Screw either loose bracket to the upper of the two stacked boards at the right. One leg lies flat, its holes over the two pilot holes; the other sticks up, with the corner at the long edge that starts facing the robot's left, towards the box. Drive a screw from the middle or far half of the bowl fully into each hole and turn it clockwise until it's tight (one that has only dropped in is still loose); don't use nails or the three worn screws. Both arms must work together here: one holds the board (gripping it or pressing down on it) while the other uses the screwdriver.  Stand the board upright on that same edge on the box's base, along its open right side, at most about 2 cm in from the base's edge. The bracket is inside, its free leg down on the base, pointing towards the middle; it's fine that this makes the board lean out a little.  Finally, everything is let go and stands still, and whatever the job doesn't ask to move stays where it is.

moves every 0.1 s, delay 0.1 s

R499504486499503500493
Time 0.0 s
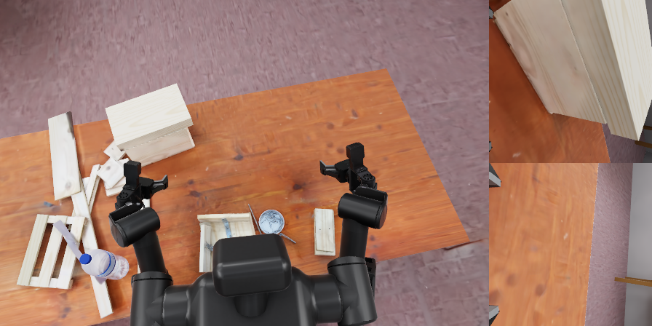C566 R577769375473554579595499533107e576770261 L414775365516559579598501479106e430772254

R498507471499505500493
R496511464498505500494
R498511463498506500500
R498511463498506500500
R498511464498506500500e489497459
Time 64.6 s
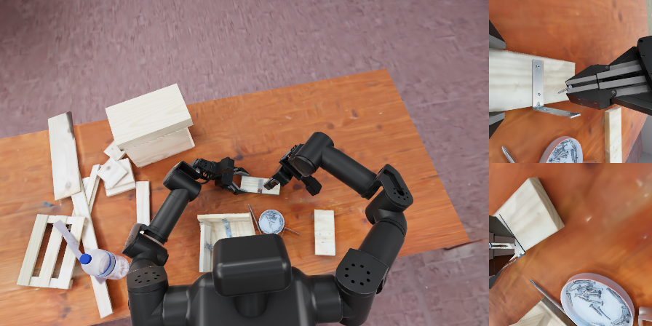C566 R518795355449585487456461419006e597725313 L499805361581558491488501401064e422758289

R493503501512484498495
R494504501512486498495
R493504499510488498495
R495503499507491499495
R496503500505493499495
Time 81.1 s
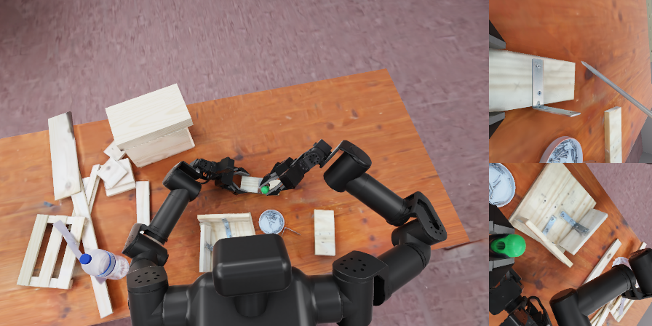C566 R513750338431569478443467576025e613729293 L499805361581558491488501401064e422758289

R494490531486513509490
R494491530486513508490
R495493529487514508490
R496494525489512508490
R498498516493508505490
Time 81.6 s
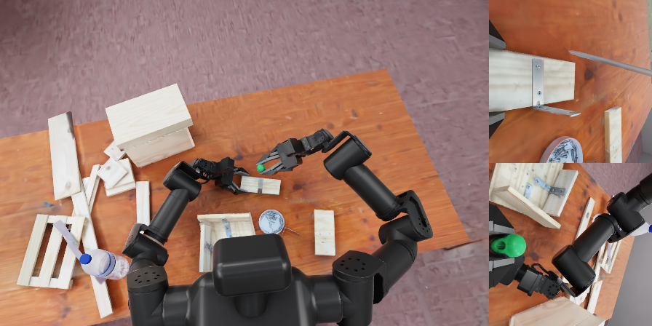C566 R510745353417553482468480592025e608734297 L499805361581558491488501401064e422758289

R499500513493507505490
R499499513492508505490
R499501513492508505490
R499500508495505504490
R500502507495504503490
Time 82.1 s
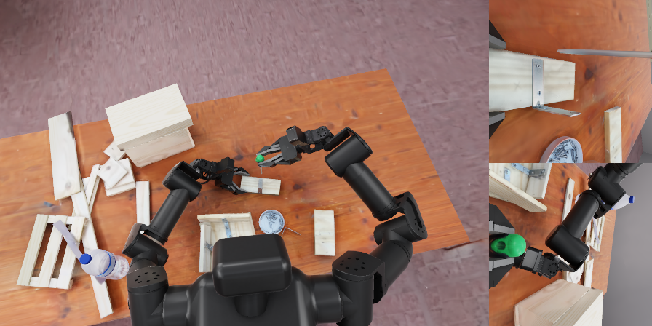C566 R510744360411543488481489598025e605737297 L499805361581558491488501401064e422758289

R500501507495505503490
R500502507494506503490
R500502506494505503490
R500502507495505504490
R500501505497503503490
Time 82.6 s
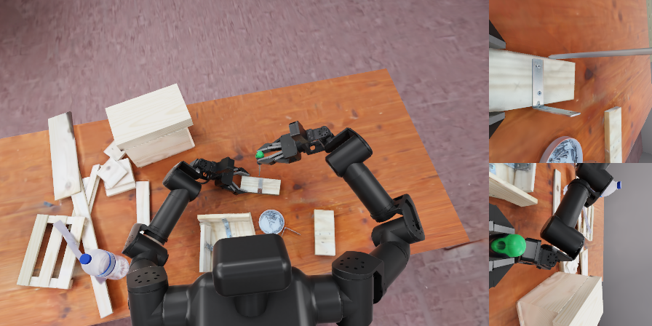C566 R510745363408537492490498599025e605739296 L499805361581558491488501401064e422758289

R501501502
hold
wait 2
R501502498
R503505496
R504507495
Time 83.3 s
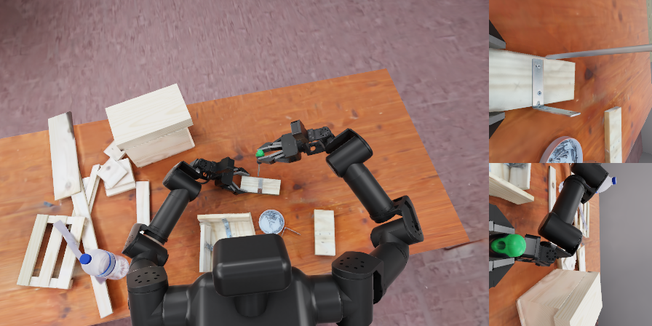C566 R510746364407536493492499600025e604740295 L499805361581558491488501401064e422758289

R504507496
R502505498
R502504498
R502504498
R503505497
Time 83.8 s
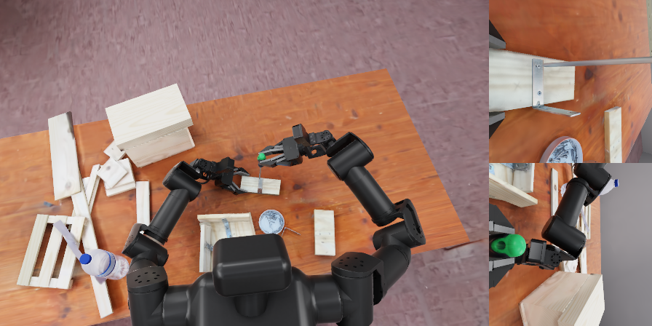C566 R511748362407535492492500600025e605740293 L499805361581558491488501401064e422758289

R502504498
R501503500
R500502501
R500503500
R499503500
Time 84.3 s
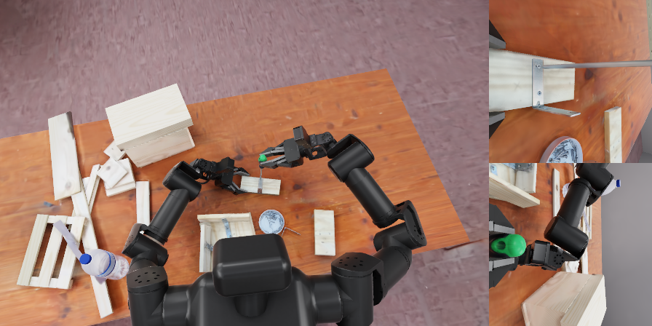C566 R512750362407535493492500600025e606741292 L499805361581558491488501401064e422758289

R499504500
R500503500
R500502499
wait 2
R500502500
R500502501
R500502502
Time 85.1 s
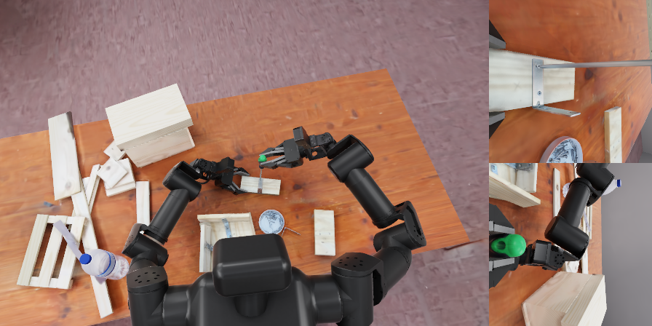C566 R512751362407535493492499600025e606741292 L499805361581558491488501401064e422758289

R500502502
R499502502
R499502502
R500502501
R500502501
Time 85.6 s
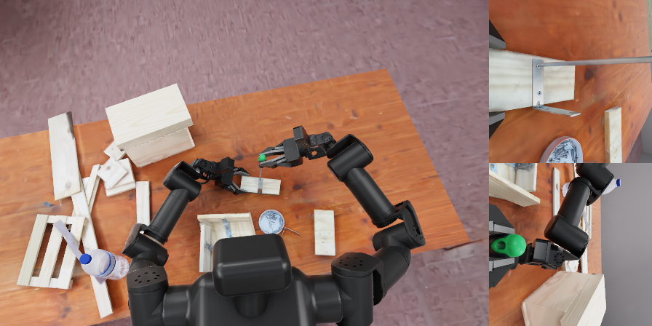C566 R512751363407535493492499600025e605741292 L499805361581558491488501401064e422758289

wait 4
R501501498
R502500497
R502500497
R502500497
R501500498
R501500498
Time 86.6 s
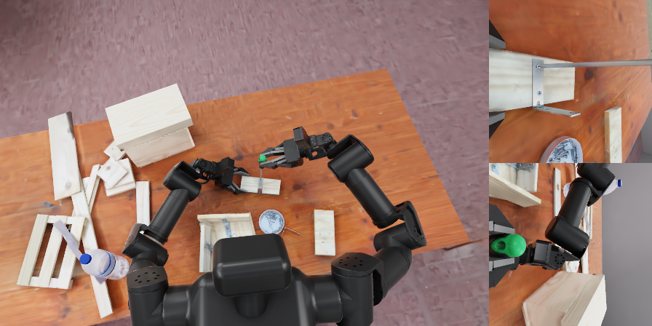C566 R512751362407535493492499600025e606741292 L499805361581558491488501401064e422758289

R501500498
R501500497
R501500498
R502500498
R501500498
